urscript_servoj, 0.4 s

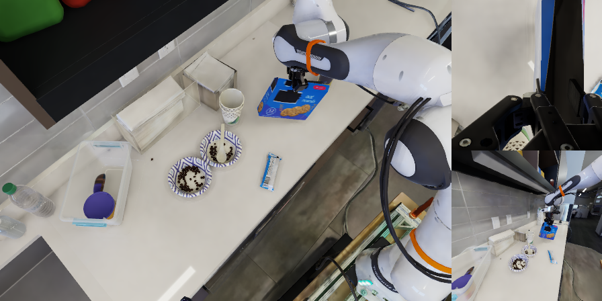R joints 2 18 -20 -104 9 115 -84, 583 -163 187, -9 6 -99, -87 48 10, 30. Camera 210 430 1043, 35 -28 -89, -64 -77 -1
servoj([0.0335, 0.3101, -0.3514, -1.8111, 0.1607, 2.0110, -1.4586])
rq_move(169)

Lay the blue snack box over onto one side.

servoj([-0.1430, 0.1829, -0.3587, -2.0051, 0.6532, 2.1601, -1.6532])
rq_move(255)
